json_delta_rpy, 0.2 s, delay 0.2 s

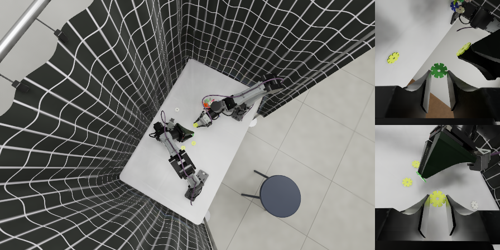R 201 -10 134, 38 86 -35, 92 -29 27, 30. L 202 57 110, -47 -72 -51, 3 -59 81, 30. Camera 118 252 1385, 10 -18 -98, -85 -52 1

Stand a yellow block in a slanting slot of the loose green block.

{"right": {"position": {"x": 0.4, "y": 0.5, "z": -0.2}, "grip": 0.00}, "left": {"position": {"x": 0.0, "y": 0.3, "z": -0.6}, "grip": 0.00}}
